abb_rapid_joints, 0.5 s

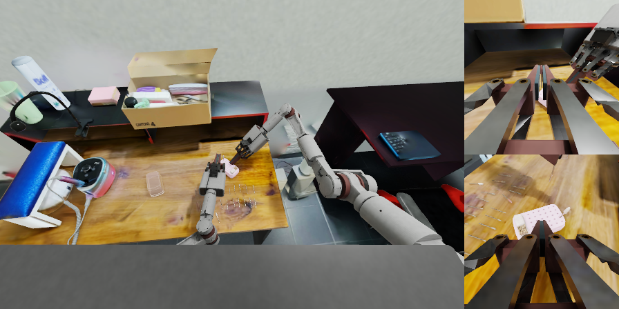R joints 148 -98 -84 -23 33 98 -112, 584 -13 43, -31 63 -71, 90 44 1, 0. L joints -77 -95 151 -94 82 58 -76, 562 50 107, 96 -7 -28, -7 -100 0, 4. Torso joints 625. Base. Head 0 55. Camera 114 -3 765, 58 -1 -82, 0 -100 1
T_ROB_R: MoveAbsJ [147.9,-97.9,-84.3,-23.0,32.7,97.9,-111.8], vmax, fine, tool0;
T_ROB_R: g_MoveTo 0.0;
T_ROB_L: MoveAbsJ [-77.4,-95.0,151.1,-94.4,82.1,58.1,-76.3], vmax, fine, tool0;
T_ROB_L: g_MoveTo 4.2;
Set_torso [624.5];
Set_base [0.0,0.0,0.0];
Set_head [0.0,54.9];

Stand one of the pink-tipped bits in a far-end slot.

T_ROB_R: MoveAbsJ [147.6,-98.0,-84.7,-23.5,32.3,97.9,-111.7], vmax, fine, tool0;
T_ROB_L: MoveAbsJ [-78.3,-93.7,147.9,-87.1,96.0,53.9,-91.9], vmax, fine, tool0;
T_ROB_L: g_MoveTo 3.0;
Set_base [-0.1,0.0,0.0];
Set_head [0.0,54.8];
